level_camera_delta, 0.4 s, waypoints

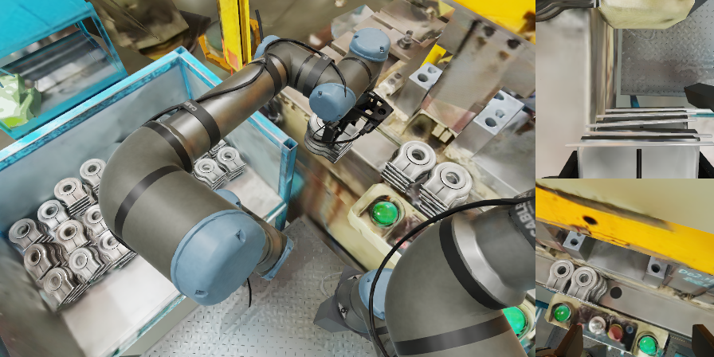R 547 235 127, 23 87 43, 88 0 -47, 88. L 205 723 506, 2 100 -2, -71 0 -70, 85. Camera 1261, 1 89 46, 100 -1 0

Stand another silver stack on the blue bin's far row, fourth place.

R500500500500500500501 L382528605500500500459
